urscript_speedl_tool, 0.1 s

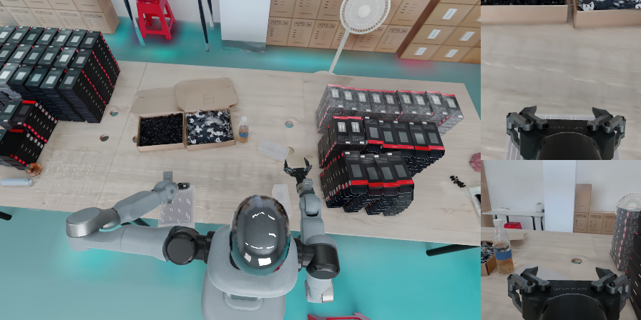R 307 1201 647, -8 25 97, 100 -1 9, 102. L -333 1334 545, -1 88 48, 100 -1 4, 102. Camera 1395, 1 88 47, 100 -1 0

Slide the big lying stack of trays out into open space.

speedl(in_tool([0.000, 0.000, 0.000, 0.00, 0.00, 0.00]), a=5) # right
rq_move(0) # right
speedl(in_tool([0.018, 0.003, 0.000, -0.01, 0.05, 0.00]), a=5) # left
rq_move(0) # left
